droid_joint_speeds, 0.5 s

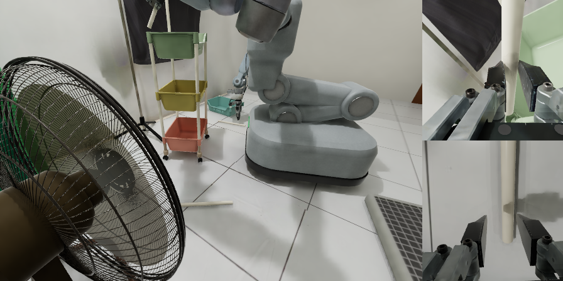R joints -58 11 -42 94 105 -25 6, 111 -397 59, -9 24 -97, -20 -96 -22, 31. L joints -5 -10 15 -101 -59 5 62, 469 175 759, 33 -91 -26, -85 -17 -49, 15. Camera 76 1033 657, 16 -85 -50, -98 -19 0

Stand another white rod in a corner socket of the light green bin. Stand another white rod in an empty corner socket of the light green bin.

[0.02, 0.20, -0.01, -0.25, -0.08, -0.03, -0.06, 0.69, 0.04, -0.01, 0.03, 0.04, 0.03, -0.08, 0.00, 1.00]
